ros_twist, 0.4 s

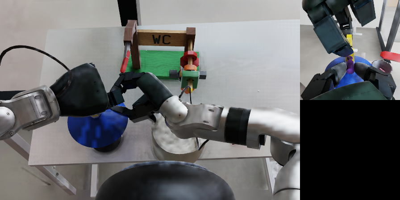R 293 101 157, -23 94 -26, 97 23 -1, 12, tips -13 77 129, -13 98 127, -50 44 61. L 281 139 186, 16 9 -98, 22 -97 -5, 37, tips 29 63 122, 32 108 128, 53 42 46. Camera -8 5 766, 46 3 -89, 1 -100 -3

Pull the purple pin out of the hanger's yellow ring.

right_twist: {linear: {x: 0.009, y: -0.055, z: 0.013}, angular: {x: 0.00, y: 0.00, z: 0.00}}
right_gripper: {position: 0.000}
right_thumb: {thumb_x: 0.000, thumb_y: 0.000, thumb_z: 0.000}
right_index: {index_x: 0.000, index_y: 0.000, index_z: 0.000}
right_middle: {middle_x: 0.000, middle_y: 0.000, middle_z: 0.000}
left_twist: {linear: {x: 0.000, y: 0.000, z: 0.000}, angular: {x: 0.00, y: 0.00, z: 0.00}}
left_gripper: {position: 0.000}
left_thumb: {thumb_x: 0.000, thumb_y: 0.000, thumb_z: 0.000}
left_index: {index_x: 0.000, index_y: 0.000, index_z: 0.000}
left_middle: {middle_x: 0.000, middle_y: 0.000, middle_z: 0.000}
